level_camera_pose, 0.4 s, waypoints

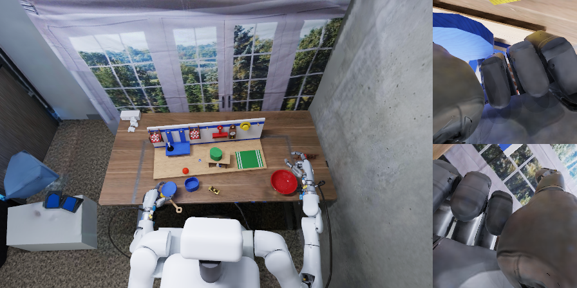R 393 1077 625, -61 34 71, -75 4 -66, 43, tips -59 -132 244, -56 -184 245, -21 -128 155, -1 -126 152, 16 -134 143. L -284 1308 531, 53 70 48, -58 -11 81, 77, tips -83 130 217, -84 222 215, -33 154 119, -11 157 116, 4 170 108. Camera 1381, 0 83 55, 100 0 0
R598769406439534571425504434043t500500500i500500500m500500500r500500500l500500500 L429827383553570548442489581077t500500500i500500500m500500500r500500500l500500500

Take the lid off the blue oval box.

R598769406439534571425504434044t500499500i500501500 L396828383553570547422519559034
